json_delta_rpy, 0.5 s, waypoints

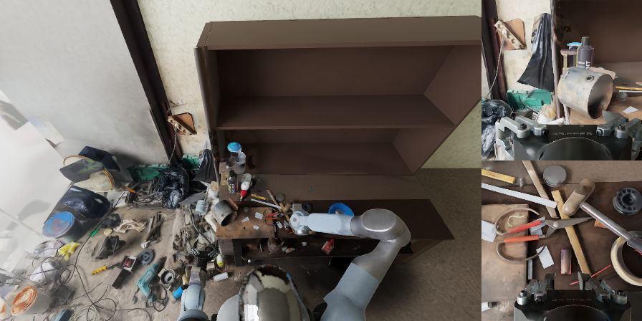R 497 -241 74, 34 -2 -94, -8 -100 -1, 35. L 426 220 118, 96 -14 -25, -14 -99 -1, 103. Camera -43 63 1283, 66 -3 -75, -5 -100 0

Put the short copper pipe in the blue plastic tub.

{"right": {"position": {"x": 21.1, "y": -2.7, "z": -51.9}, "rotation": {"roll": -0.1, "pitch": -0.2, "yaw": 0.0}, "grip": 0.33}}
